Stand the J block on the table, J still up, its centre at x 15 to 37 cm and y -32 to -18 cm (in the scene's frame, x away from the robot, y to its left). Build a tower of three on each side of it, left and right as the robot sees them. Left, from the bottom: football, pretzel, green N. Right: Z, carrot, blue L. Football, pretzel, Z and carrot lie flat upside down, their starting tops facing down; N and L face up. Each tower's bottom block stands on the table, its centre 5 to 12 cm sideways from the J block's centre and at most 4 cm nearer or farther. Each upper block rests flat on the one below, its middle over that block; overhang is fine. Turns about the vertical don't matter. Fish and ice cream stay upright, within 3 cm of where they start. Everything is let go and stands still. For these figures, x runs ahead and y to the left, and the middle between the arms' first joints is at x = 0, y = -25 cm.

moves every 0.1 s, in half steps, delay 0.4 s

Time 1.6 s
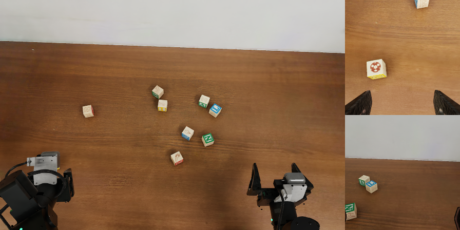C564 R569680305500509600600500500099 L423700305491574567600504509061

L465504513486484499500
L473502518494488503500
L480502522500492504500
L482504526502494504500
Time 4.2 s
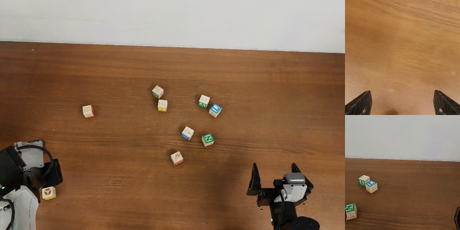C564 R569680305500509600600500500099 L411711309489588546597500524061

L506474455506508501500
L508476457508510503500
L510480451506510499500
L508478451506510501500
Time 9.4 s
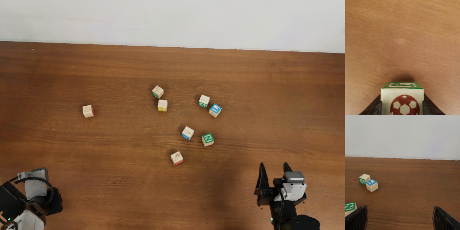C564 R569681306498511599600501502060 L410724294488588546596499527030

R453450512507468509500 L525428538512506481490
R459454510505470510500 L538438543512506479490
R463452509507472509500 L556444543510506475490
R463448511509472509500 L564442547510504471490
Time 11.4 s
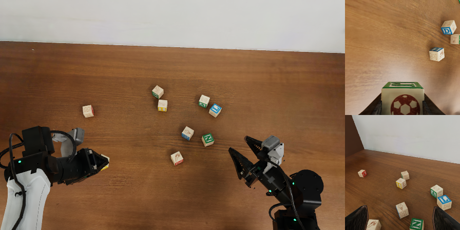C564 R546676318438510578578519560060 L457696311557576532575437518030

R457482510505468510500 L583444537494502456490
R458486508503468508500 L579446531492502458490
R459490510501468508500 L581446527490504457490
R459488510503468508500 L585446529488504457490
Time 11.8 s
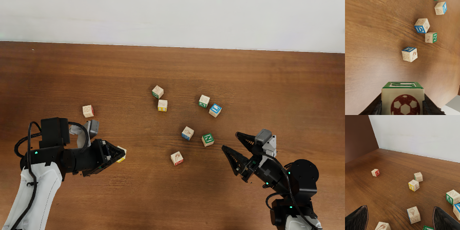C564 R541676320428508569568522569060 L469693315569566529564426518030

R460490507501470508500 L578452523486506459490
R460492507501468508500 L580456517482506459490
R460492507501468508500 L582456519482506457490
R464494507501470508500 L575464510479506462490
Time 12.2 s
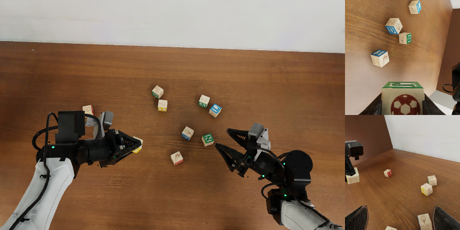C564 R535677323418504557556524579060 L483687322581552528549414516030

R464492503499472508500 L570480500469508461490
R464490503499472506500 L562488499469510463490
R466490503499476506500 L556494497469510467490
R464488505502482504500 L542498492470510472490
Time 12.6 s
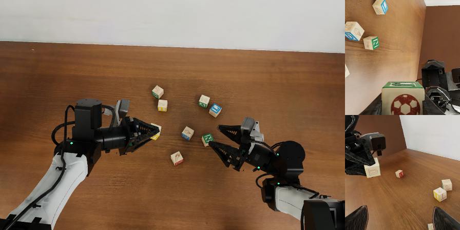C564 R531678325412502547546526585060 L494681328589537527535407513030

R462488507500488504500 L531500489472508478490
R463486509502492502500 L523502490476508482490
R469486513 L519502490481508486490
R475488514 L517504490483508487490
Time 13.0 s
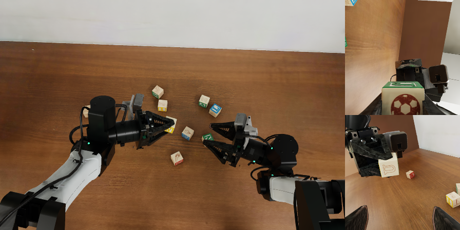C564 R526679326407499537535529589060 L505677331595520522516403516030

R483490515 L513506489485508491490
R491492515 L513508489488506495490
R495490512 L515508491492506499490
R495490512 L520506494496506498490
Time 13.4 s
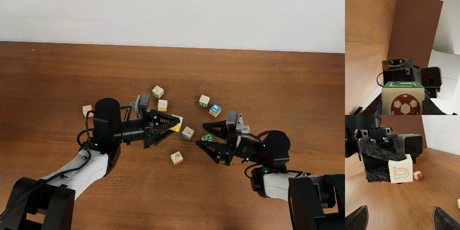C564 R521678326405499532530529591060 L508676331597513520509403521030

R495490512 L516506497
R495490512 L510502501
R495492508 L504500502
R496496504 L504498504
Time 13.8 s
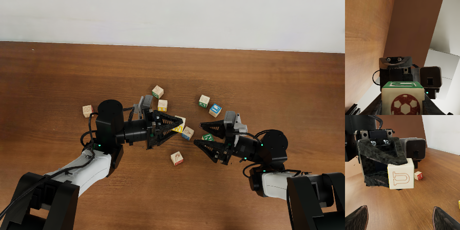C564 R520678326405499532530529591060 L510677330598512518507404526030

L504498504
L504498504
L502498504
L502496504
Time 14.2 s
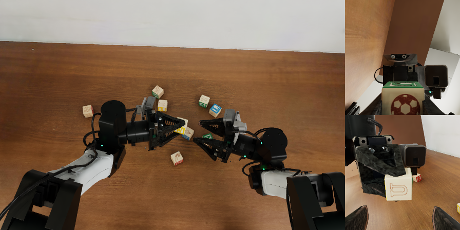C564 R520677327405498533531528591060 L511678330598512517507404527030

L502494502
L502494502
L500494504
L500494504
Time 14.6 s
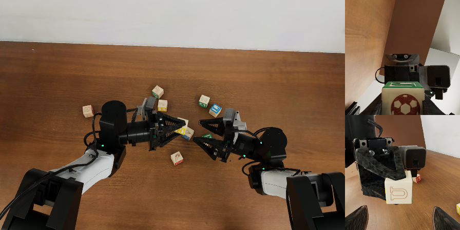C564 R520677328406498533531528591060 L512678330598512517507404527030

L500494504
L500496502
hold
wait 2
R475498508
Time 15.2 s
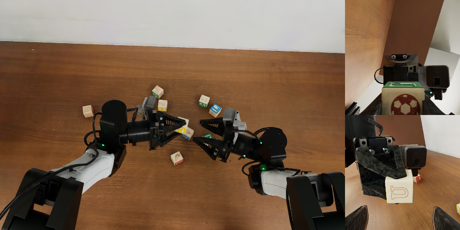C564 R520677328406498533531528591060 L512678330598512516507404526030

R449494514
R441494519
R452496522
R470500523504508500500
R480502520504506500500
R491500513502506500500
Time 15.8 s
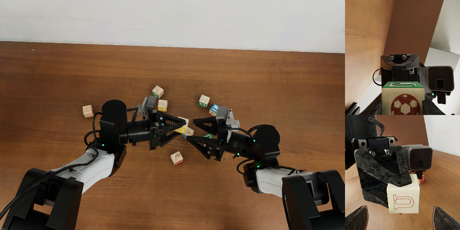C564 R512677328405499530528530591060 L512678330598512516507404526030

R497500508
R500500504502504500491
R500498504504502500491
R500500502504502500495
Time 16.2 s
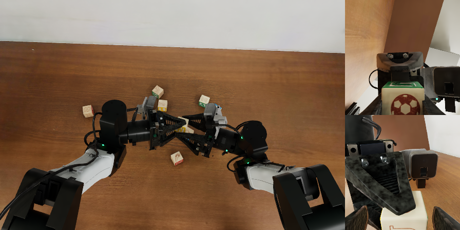C564 R508677331405498531530529591060 L512678330598512516507404526030

R500500502
hold
hold
R502498500502500500467
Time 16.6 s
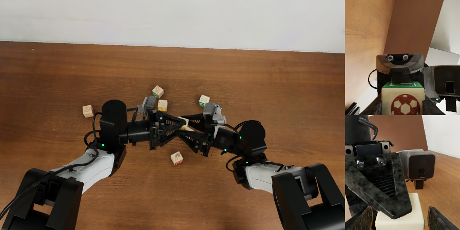C564 R508677331406498533531529590051 L512678330598512516507404526030

R502498500502500500467
R500498500500500500485
R502498500500500500488
R502498500500500500488
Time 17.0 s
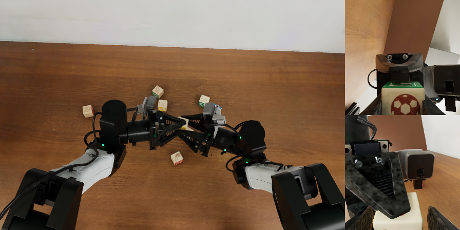C564 R508677332406499533531529590042 L512678330598512516507404526030

R502498500500500500488
L500500500500500500539
L500500500500500500539
L500500500498500500523
hold
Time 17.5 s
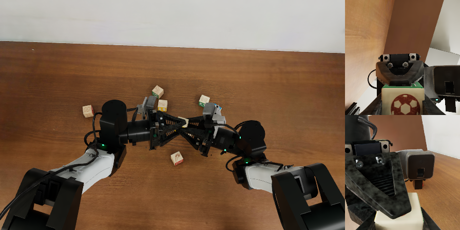C564 R507677332406498533531529591030 L512678330598512517507404526030

hold
hold
hold
R515494493500500498490 L483498493498496502500
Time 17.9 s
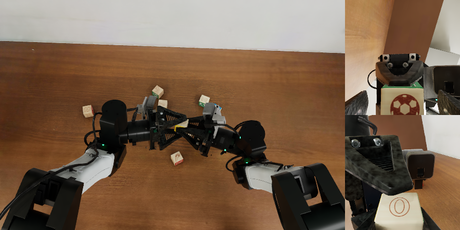C564 R507677332406498533531528591030 L512677330598512517507404526068

R531492483502502496490 L467496487496494502500
R544492474503498486490 L449492486492490505500
R549498466502494478490 L435496486487486507500
R537506459507486467490 L423512491479482512500
R524510456513480463490 L417520497475480514500
R505502461523478462490 L414522509477480514492
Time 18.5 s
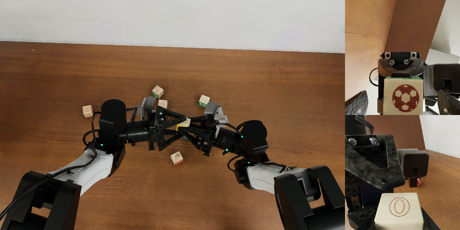C564 R510677332406501535533530589030 L510677330598513517508405530068

R494490472535476465490 L416514525485482515492
R490486483536480473490 L436500530499488512500
R485498487530482471490 L437502534499488512500
R478506482521484466490 L431518534489484515500
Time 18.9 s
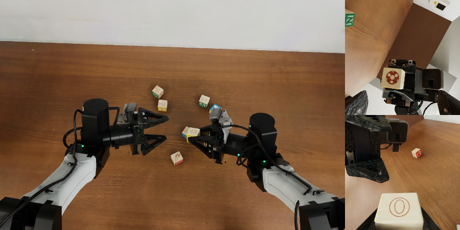C564 R516684325407526527536536586030 L496681329593526525509416554065

R479502488520486472490 L442522529491486513500
R479502492522486472490 L439526533491486515500
R479508490517486466490 L431528534483484517500
R483506489514490473490 L438526531487486515500
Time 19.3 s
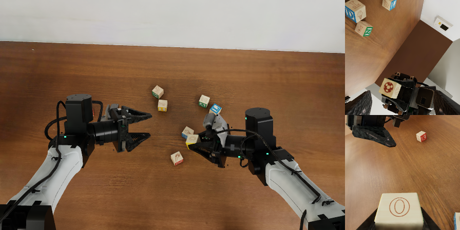C564 R516686321410538521533527590030 L487681332590533528509422562061

R483510491514490471490 L435528536487484517500
R483518487507490467490 L429532534481484518500
R481512490508490473490 L438530529485486515500
R481518492508490471490 L432532532483484517500
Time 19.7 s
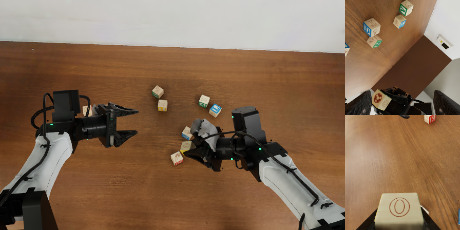C564 R512688318416553516529519594030 L478684336585542531508431572061

R483528487503490464490 L428534530477484518500
R483528489501490470490 L436532528481486518500
R483530491503490468490 L430536528481484518500
R485532487501490464490 L426538528475482518500
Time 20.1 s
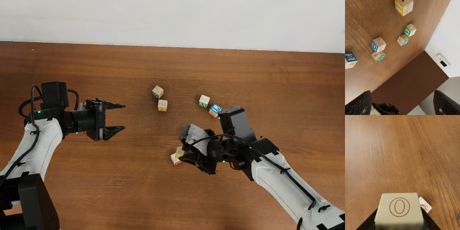C564 R510690315426566513526511596030 L468687341579552532505442581061

R485528487499492470490 L434534526479484516500
R485530489501492470490 L430538526477484518500
R485532487501492466490 L424538525471482516500
R485528487499492470490 L432536522477484514500
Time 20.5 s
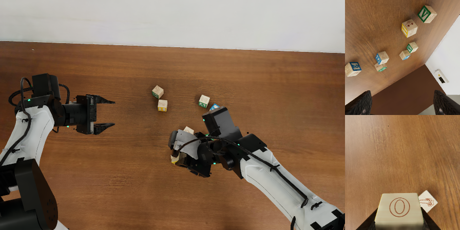C564 R507694311439579507522508597030 L458690346573561531501453588061

R485530489501492468490 L428540522475480516500
R483532487501492464490 L424540523469480517500
R483528489501494470490 L433536520473482514500
R485530487499494468490 L426542522471480516500
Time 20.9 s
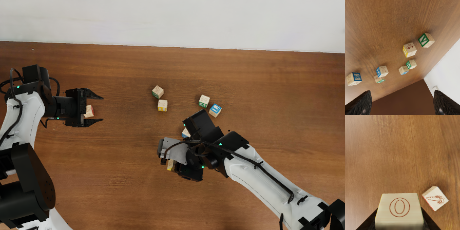C564 R504698308452588504517505598030 L448694352566569529498463593061

R487532485499494464490 L423544521467478517500
R485528487500496472490 L431540518473480514500
R485532487501496468490 L431546514469478517500
R489534487499496462490 L433544512463476517500
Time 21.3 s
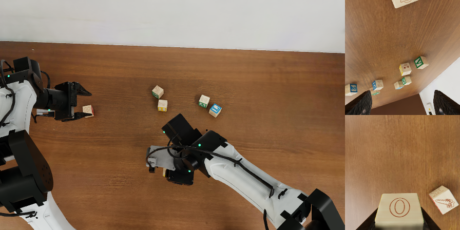C564 R502701306465594501512503599030 L440697356560576526493473596061

R489528493501496470490 L447540511471480515500
R494536497502498472490 L458548506473480514500
R500538498502498472490 L468550501471480515500
R496534498500500478490 L474542498477484512500
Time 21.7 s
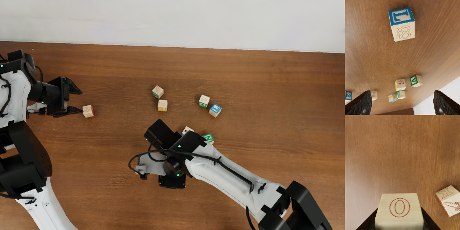C564 R499705303482598499507502600030 L431700360553583520486486598061

R500538496501500486490 L485546493483488508500
R502534498501502494490 L495544490486494505500
R502534496 L503544490488496503500
R505540492497502494490 L507548489488498501500
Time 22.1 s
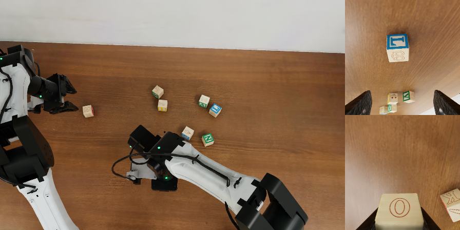C564 R497710302497600499503502600030 L426705363545588514477497597061

R511546485493502491490 L511552485488498501500
R513546483493502491490 L513554483486500499500
R511546485495502492490 L514552479486500499500
R511544485495502492490 L512550481488500499500
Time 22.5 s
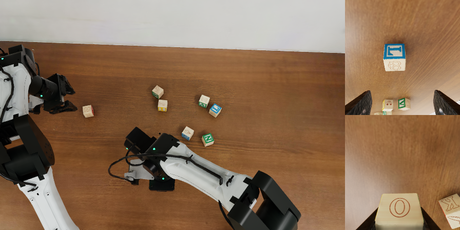C564 R496711303497600501503499600030 L425707364543589515474497597061

R513540485495502492490 L510546481488500501500
R513534483493502493490 L508536481488498501500
R513530483493502493490 L506532481488498501500
R511528485495502492490 L506532479488500499500
